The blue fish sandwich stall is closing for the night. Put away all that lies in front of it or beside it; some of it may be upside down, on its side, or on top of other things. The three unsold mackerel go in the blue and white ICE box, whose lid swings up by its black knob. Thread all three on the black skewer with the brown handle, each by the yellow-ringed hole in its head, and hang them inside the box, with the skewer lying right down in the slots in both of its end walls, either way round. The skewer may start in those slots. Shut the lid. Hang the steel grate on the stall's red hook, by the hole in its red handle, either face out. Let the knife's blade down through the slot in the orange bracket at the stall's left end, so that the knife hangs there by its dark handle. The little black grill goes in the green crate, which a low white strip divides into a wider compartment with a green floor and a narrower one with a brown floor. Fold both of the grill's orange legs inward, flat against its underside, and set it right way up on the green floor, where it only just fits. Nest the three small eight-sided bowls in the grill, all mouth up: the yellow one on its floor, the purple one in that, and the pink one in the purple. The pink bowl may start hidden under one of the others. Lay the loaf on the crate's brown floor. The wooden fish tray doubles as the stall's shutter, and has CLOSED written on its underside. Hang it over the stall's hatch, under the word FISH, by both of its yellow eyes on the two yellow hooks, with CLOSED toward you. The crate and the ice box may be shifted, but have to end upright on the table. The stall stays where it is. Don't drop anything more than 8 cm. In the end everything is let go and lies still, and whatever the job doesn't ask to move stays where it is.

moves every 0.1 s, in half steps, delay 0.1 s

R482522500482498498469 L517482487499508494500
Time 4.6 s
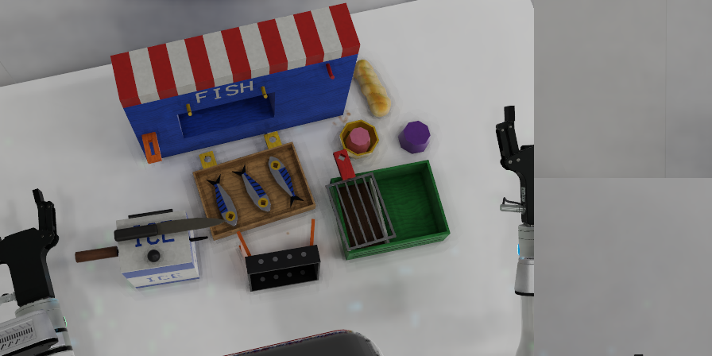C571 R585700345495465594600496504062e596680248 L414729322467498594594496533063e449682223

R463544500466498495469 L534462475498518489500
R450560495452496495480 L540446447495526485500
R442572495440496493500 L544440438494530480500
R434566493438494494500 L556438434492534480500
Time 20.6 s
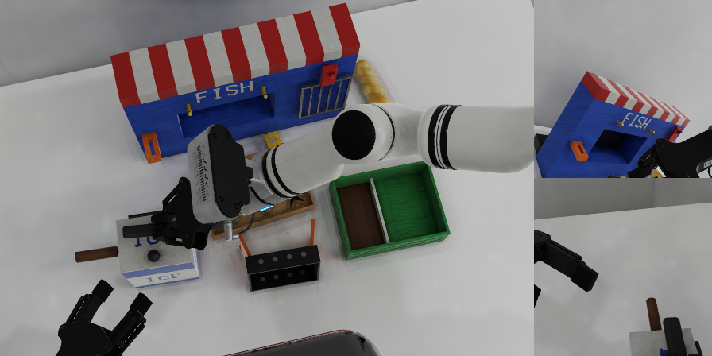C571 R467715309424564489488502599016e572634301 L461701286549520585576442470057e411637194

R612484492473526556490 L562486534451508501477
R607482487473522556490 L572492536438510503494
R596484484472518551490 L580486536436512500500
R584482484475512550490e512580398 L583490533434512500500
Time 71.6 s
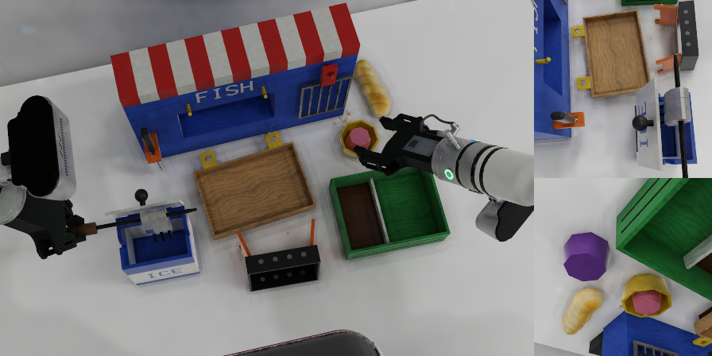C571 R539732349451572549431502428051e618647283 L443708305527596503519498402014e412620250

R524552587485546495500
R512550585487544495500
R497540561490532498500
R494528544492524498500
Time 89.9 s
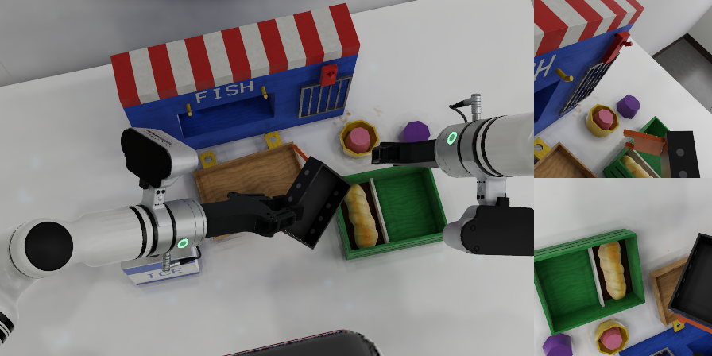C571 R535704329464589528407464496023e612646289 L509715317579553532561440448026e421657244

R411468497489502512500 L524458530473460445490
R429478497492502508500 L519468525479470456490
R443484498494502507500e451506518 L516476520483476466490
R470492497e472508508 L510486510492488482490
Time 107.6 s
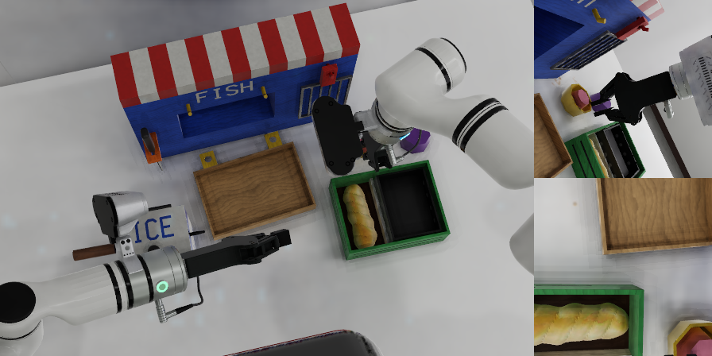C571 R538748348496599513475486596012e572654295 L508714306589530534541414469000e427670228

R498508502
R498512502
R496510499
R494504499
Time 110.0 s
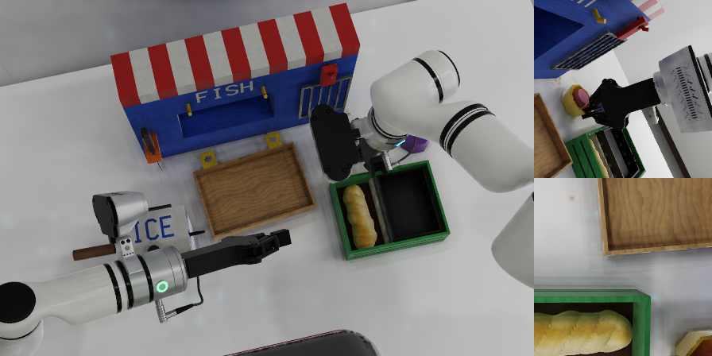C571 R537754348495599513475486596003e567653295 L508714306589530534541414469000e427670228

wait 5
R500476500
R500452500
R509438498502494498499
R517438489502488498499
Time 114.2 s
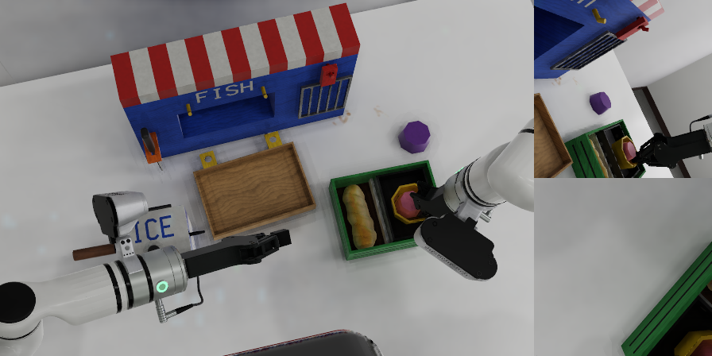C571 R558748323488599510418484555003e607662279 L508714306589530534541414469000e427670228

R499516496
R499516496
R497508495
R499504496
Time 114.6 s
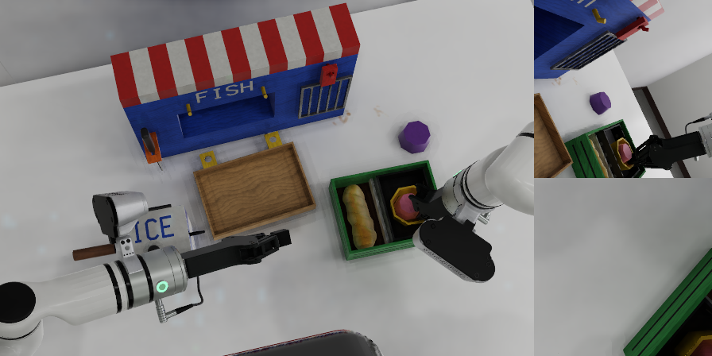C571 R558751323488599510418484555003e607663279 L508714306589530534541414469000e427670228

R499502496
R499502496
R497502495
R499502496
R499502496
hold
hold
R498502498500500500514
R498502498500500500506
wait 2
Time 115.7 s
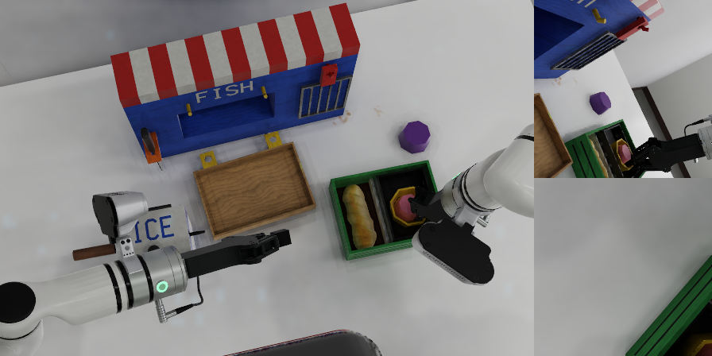C571 R558751322488599510418485555008e607663279 L508714306589530534541414469000e427670228

hold
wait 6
R502472500
R504446501
R505434534511500488540
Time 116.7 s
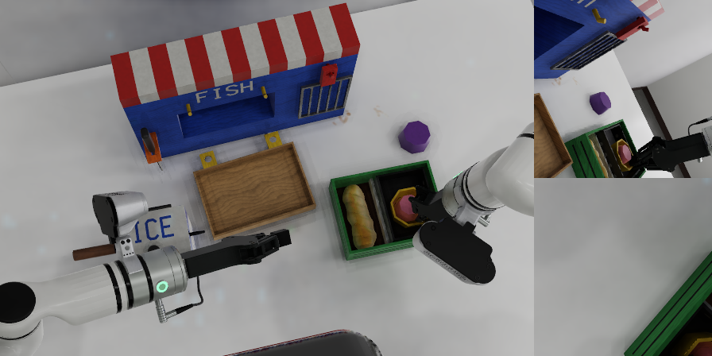C571 R558748322488599509418484555006e606662280 L508714306589530534541414469000e427670228

R502436564519500478540
R493456597529498470540
R495480614533498462525
R491512605529498463512e395506532
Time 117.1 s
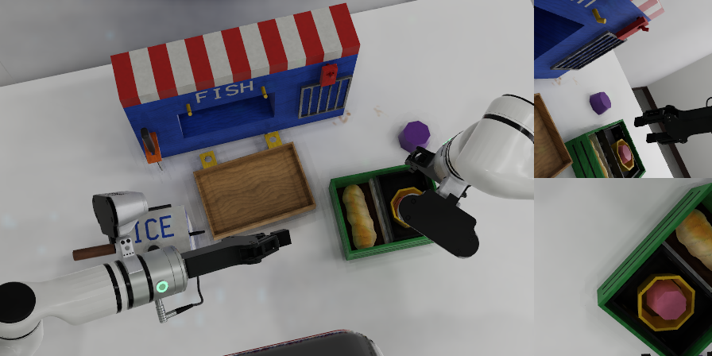C571 R559737337505597525417491554054e599658288 L508714306589530534541414469000e427670228

R490534592525500469500e393516513
R489542559517500477500
R490532543512498484500
R495518521506500491500
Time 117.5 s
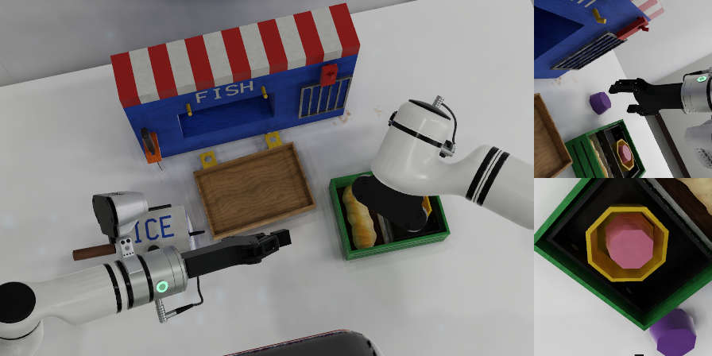C571 R558743354524588541416499554061e581659292 L508714306589530534541414469000e427670228

R497504505
hold
hold
hold
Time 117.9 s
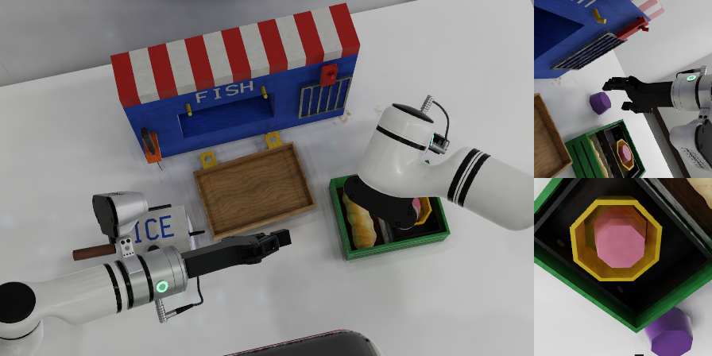C571 R557745356526587542416499554061e577659292 L508714306589530534541414469000e427670228

R503520505
R507542508500498500500
R505542503
R504534501
R503528503
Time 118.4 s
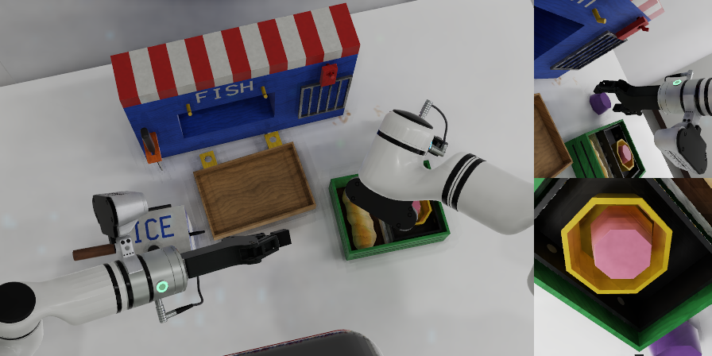C571 R558751357526587543415499553061e575660290 L508714306589530534541414469000e427670228

R501522504
R500512502500498500473
R498504500498500500473
R500500500498500500483
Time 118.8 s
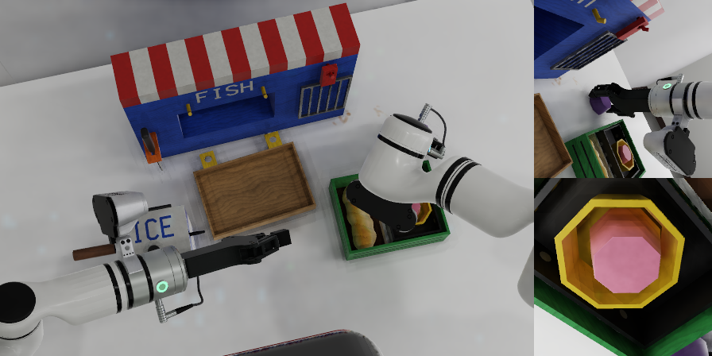C571 R559755358526587542415500553048e573661290 L508714306589530534541414469000e427670228

R498500498500500500491
R500502498500500500491
R502502498500500500491
hold
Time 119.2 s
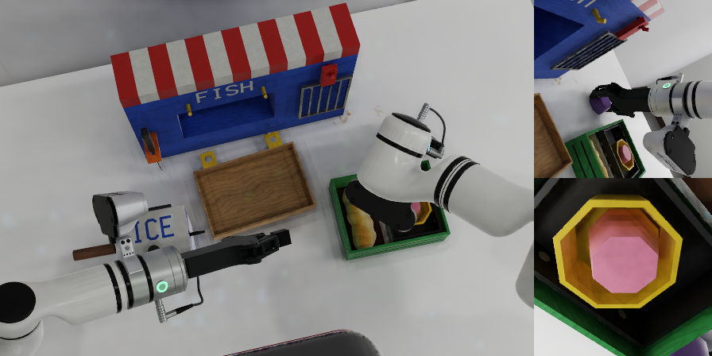C571 R558755358526587542415500553044e572661290 L508714306589530534541414469000e427670228

hold
hold
hold
R500474500 L496482526485498493540
R500446500 L492466554471494483540
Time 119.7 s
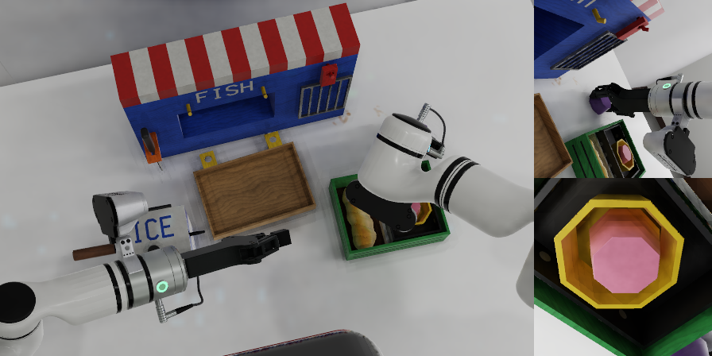C571 R558754358526587542415500553044e574661290 L508714307589530534540413472004e427669230

R489432495509506514490 L489452577466492480540
R478434487516514528490 L492450580460492479533
R463442471523520546490 L495454569471496483520
R449444464530524560490 L497464551480498487510
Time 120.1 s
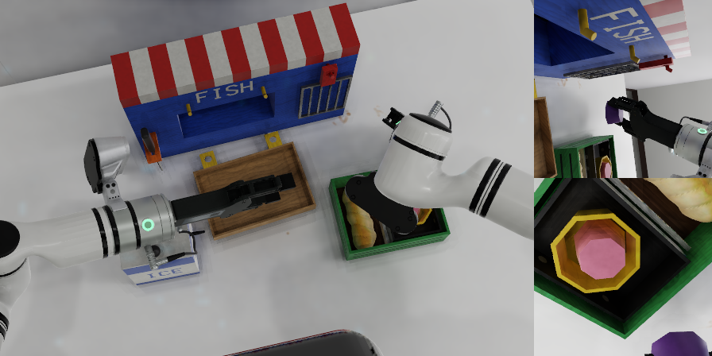C571 R553741355515587548421482558044e585662288 L506706321591526532528404499056e428665244

R444448457526524565490 L501482523488498491500
R442446458524524569490 L505492505
R440446456519522572490e545550379 L504500499
R439448454514520575490e531544368
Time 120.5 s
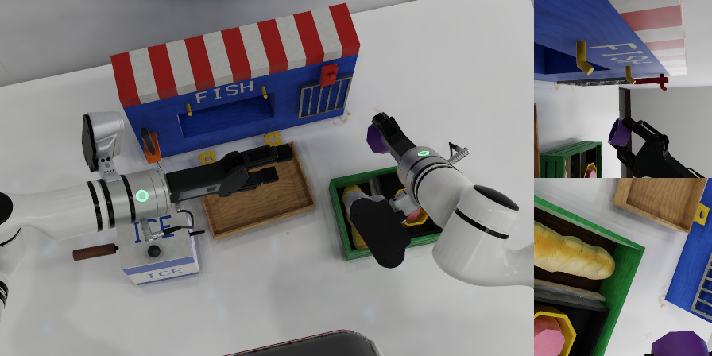C571 R541730347485576563452439563044e600671270 L505702326592524532523403506061e430662250

R440446456507520577490
R440444456503514577490
R440444456499510578490
R441446454495508577490
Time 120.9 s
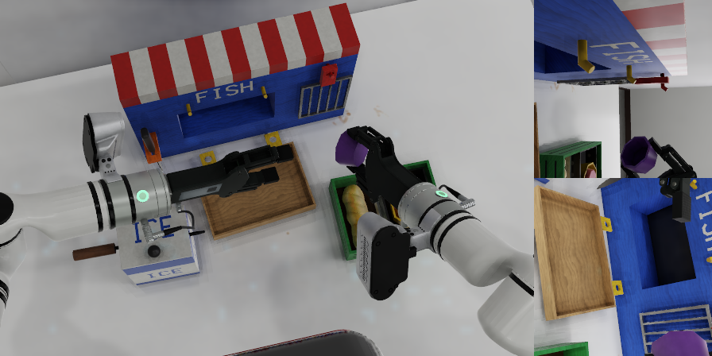C571 R528718337455555570501422563044e606677246 L505702326592524531523403506061e430662250

R446450459492504572490
R451456462492502566490
R465466472493500550490
R476476478494498538490
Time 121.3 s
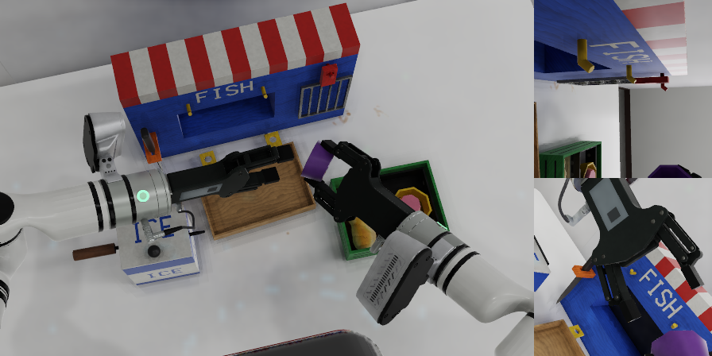C571 R516708329434530569540437566044e608675234 L505702326592524531523403506061e430662250

R490488492498498518490
hold
hold
hold
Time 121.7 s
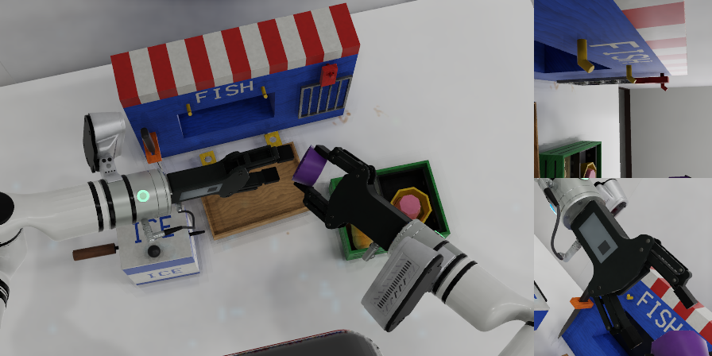C571 R514706327430523568547443568044e609675234 L505702326592524531523403506061e430662250

hold
L514502503502500502500
L525504508
L525506506
L520506504
L516508503
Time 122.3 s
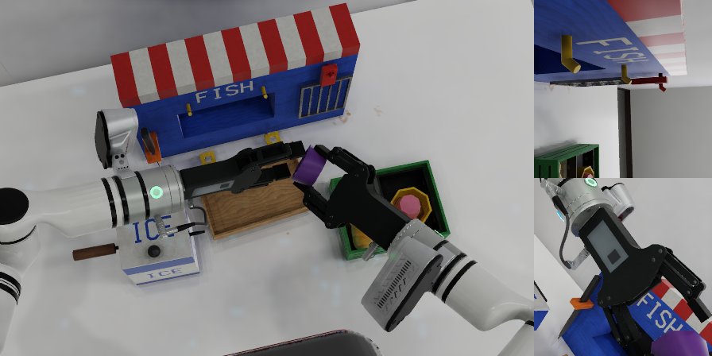C571 R513706327430523568547443568044e609675234 L509703327592524532523403505061e431663251

L516508503
L510506502500502500473
L504504501500502500473
L502500500500500500483
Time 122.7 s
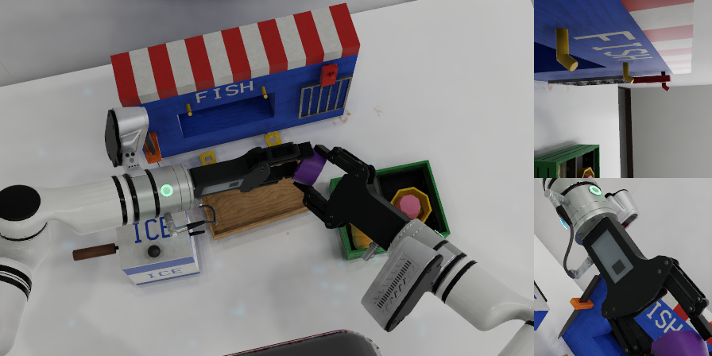C571 R513706327430523568547443568044e609675234 L512704328592524531524403505049e433663252

L500500500500500500489
L500500500500500500489
L500500500500500500489
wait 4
R500500500500500500519
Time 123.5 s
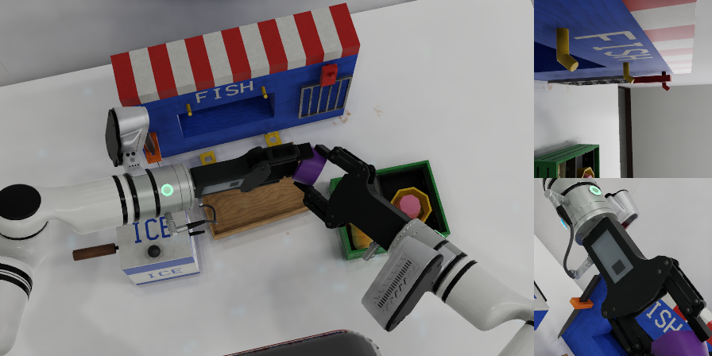C571 R514706327430523568547443568044e609675234 L512704328592524531524403505046e433663253

R500500500500500500519
R500500500500500500514
hold
hold
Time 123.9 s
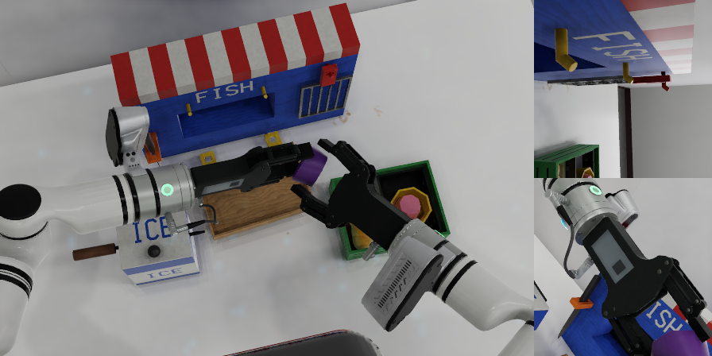C571 R514706327430523568547443568061e609674234 L512704328592524531524403505046e433663253

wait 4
R519494480
R539486462
R558514470480504489500 L487500477
R563540483460508479500 L474500451
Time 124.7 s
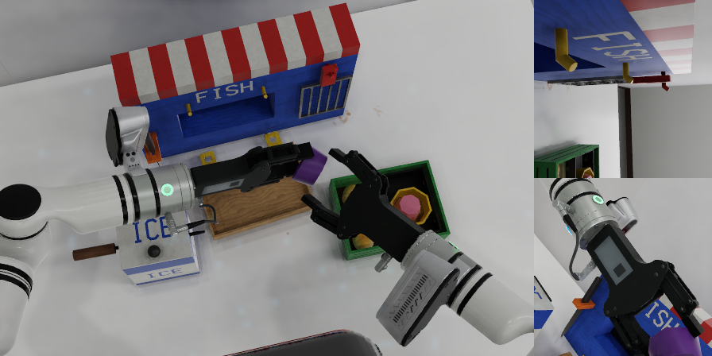C571 R517704323430523568546443568061e612672231 L512704328592524531524403505046e433663253

R560552497451510473469 L459508436
R554558506447508470469 L456508433
R549558509447510470480 L464506443
R547556510450512468500 L471506455
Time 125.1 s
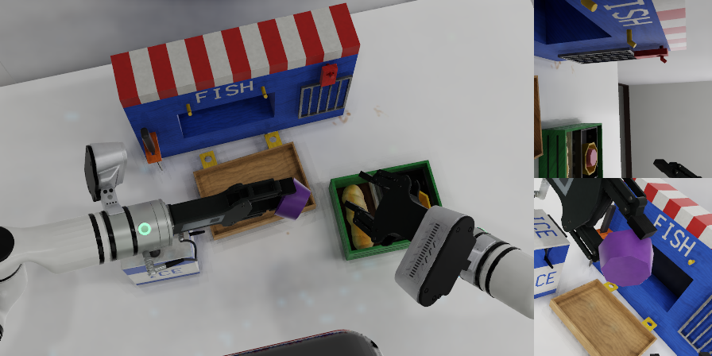C571 R531717322444562556543465583033e617669241 L506703315592523531523403505046e426665240

R545556508452512467500 L483504474
R549556511452514465500 L492504490
R551558511452518465500
R548556513453518463500e426480604
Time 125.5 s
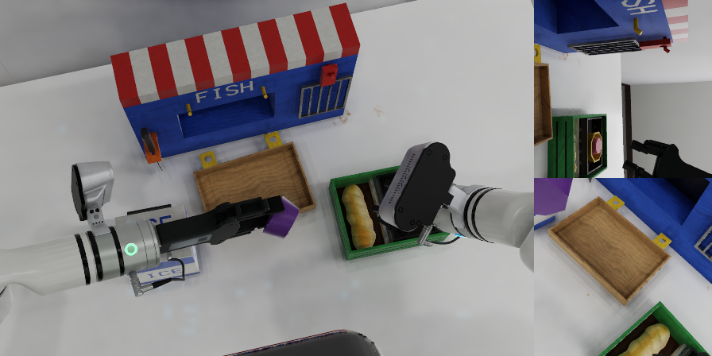C571 R542729324468589532547485587031e610668267 L503704311592524531523403505046e423665235

R541552509458518466500e419480587
R536546506462516469500
R530536505469514475500
R521528505478512479500
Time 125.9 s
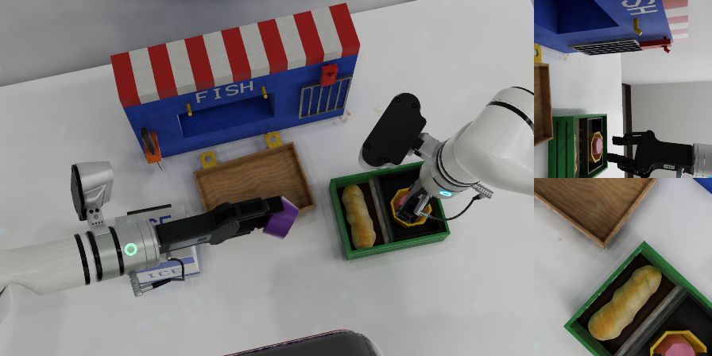C571 R552740326494600507556498583031e596663285 L503704311592524531523403505046e423665235

R508514500488506489500
hold
hold
hold
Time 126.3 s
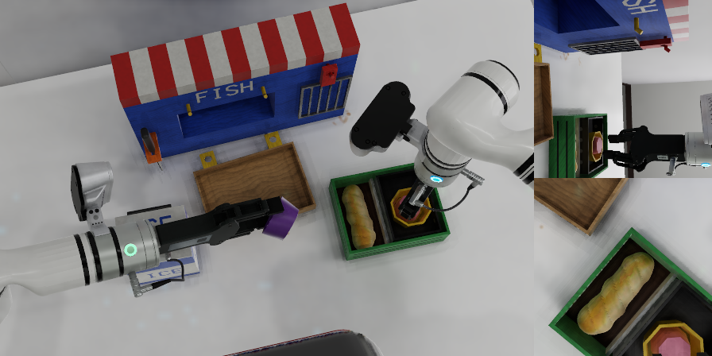C571 R554743326501600499559500581031e590660289 L503704311592524531523403505046e423665235

hold
R498506500
R498510500
R498512502
R500514502
